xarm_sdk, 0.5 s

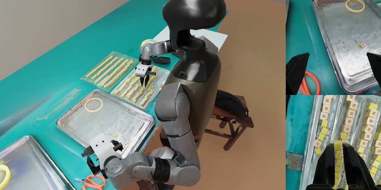R 238 -118 68, -13 39 -91, 97 23 -4, 10. L 165 277 132, 76 -31 -58, -34 -94 5, 82. Camera -101 438 714, 35 -57 -74, -85 -53 0
right.set_servo_cartesian([237.6, -118.3, 67.7, -177.5, -23.9, 102.1])
right.set_gripper_position(107)
left.set_servo_cartesian([164.7, 276.9, 131.8, 175.3, -54.7, -16.3])
left.set_gripper_position(850)

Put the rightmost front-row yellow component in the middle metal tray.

right.set_servo_cartesian([257.9, -46.4, 69.2, -178.4, -23.6, 100.2])
right.set_gripper_position(29)
left.set_servo_cartesian([164.7, 277.0, 131.9, 175.3, -54.7, -16.3])
